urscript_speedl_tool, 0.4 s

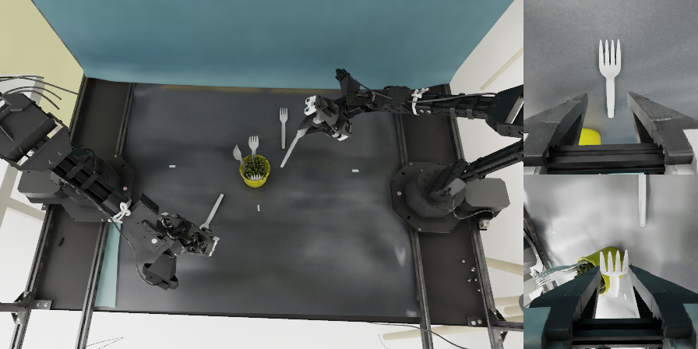R 117 821 455, -69 72 5, 71 69 -16, 24. L -171 883 188, 15 94 30, -90 0 43, 37. Camera 951, 0 93 36, 100 0 0

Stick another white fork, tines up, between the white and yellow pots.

speedl(in_tool([-0.088, -0.096, -0.052, 0.25, 0.57, -1.61]), a=5) # right
rq_move(255) # right
speedl(in_tool([0.000, 0.000, 0.000, 0.00, 0.00, 0.00]), a=5) # left
rq_move(108) # left
